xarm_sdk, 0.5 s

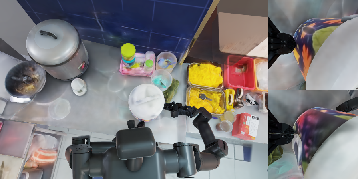R 378 -255 69, 35 63 -69, 87 5 49, 0. L 246 -82 71, 61 -38 -70, -10 -91 41, 0. Camera 67 3 1452, 31 -2 -95, -3 -100 1
right.set_servo_cartesian([377.9, -255.2, 68.9, 144.8, -32.1, 113.8])
right.set_gripper_position(0)
left.set_servo_cartesian([246.4, -81.6, 70.6, 149.7, -35.9, 12.8])
left.set_gripper_position(0)

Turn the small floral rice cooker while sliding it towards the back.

right.set_servo_cartesian([363.4, -236.8, 80.9, 146.0, -35.0, 108.6])
left.set_servo_cartesian([268.3, -57.7, 83.2, 151.6, -39.6, 7.2])
